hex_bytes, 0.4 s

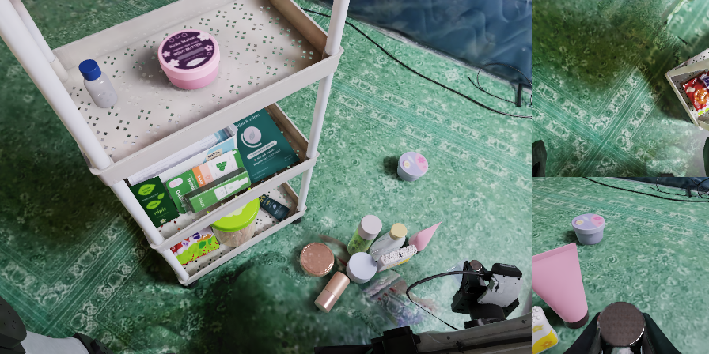R 428 792 231, 14 29 95, 99 -1 -14, 22. L -442 456 285, -1 89 46, 100 -2 6, 98. Camera 945, 0 87 49, 100 0 0

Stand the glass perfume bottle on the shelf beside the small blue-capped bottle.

BF05DA8149928DB732D35800800800800800800000
